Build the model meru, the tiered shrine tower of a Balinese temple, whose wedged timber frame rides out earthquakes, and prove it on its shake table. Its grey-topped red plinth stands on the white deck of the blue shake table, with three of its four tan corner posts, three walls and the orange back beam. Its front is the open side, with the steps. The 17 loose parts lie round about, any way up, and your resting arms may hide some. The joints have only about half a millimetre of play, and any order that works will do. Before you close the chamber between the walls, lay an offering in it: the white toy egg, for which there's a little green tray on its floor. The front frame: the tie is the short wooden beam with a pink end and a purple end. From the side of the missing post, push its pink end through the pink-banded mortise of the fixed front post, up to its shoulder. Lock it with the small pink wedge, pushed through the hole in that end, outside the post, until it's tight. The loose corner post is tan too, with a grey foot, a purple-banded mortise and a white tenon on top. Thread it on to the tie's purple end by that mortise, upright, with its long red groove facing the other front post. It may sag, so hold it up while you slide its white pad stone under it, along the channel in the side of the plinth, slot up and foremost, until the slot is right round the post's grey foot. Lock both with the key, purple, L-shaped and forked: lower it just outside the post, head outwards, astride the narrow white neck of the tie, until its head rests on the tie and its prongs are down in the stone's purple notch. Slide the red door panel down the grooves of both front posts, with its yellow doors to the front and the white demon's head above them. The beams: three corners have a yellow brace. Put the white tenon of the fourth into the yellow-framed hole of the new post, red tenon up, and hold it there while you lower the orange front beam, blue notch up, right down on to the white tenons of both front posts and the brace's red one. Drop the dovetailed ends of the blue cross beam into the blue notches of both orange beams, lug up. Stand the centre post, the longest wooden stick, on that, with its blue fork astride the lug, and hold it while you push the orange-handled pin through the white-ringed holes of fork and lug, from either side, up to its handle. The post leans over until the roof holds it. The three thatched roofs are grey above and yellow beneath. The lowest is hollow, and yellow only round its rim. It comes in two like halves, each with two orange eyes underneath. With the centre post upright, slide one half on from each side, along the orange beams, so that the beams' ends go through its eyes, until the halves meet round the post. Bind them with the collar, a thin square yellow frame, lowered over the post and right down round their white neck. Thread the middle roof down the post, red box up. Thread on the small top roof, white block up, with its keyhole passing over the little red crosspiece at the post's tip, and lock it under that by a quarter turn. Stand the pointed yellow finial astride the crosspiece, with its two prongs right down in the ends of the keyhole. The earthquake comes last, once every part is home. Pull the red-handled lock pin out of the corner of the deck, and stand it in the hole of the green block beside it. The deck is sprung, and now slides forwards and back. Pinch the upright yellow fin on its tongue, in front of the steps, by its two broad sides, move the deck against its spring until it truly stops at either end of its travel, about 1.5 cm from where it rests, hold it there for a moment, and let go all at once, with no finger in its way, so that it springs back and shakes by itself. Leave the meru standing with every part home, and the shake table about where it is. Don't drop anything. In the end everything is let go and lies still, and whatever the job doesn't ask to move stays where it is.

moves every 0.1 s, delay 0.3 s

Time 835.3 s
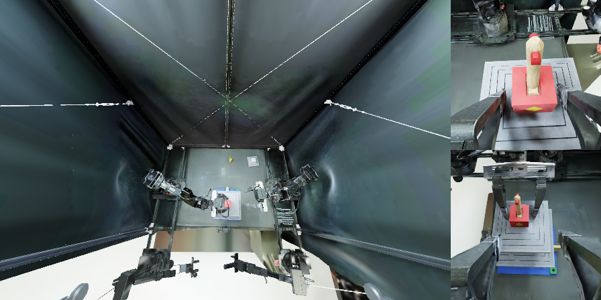C565 R527699269419558500504505600061 L508732260586551498499499400059

R484553550490536486500 L492497500501500501500
R488553552491536486500 L486494499
R494552554492537487500 L479490500
R498551555493538489500 L475488500500500501500
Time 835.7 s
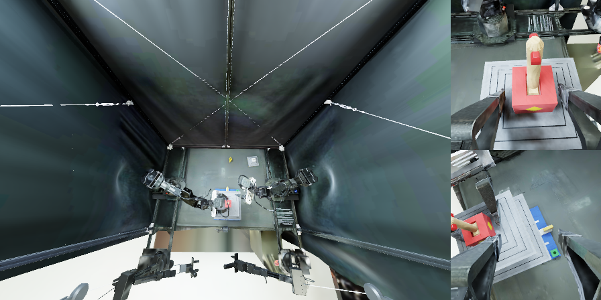C565 R518717284436574522547515587061 L508732260585552499499499400060

R504549555494538490500 L471494503499498503500
R508549555495538490500 L468500504498498505500
R513547555496539490500 L466508507498497507500
R518546555497539490500 L464514507497496508500
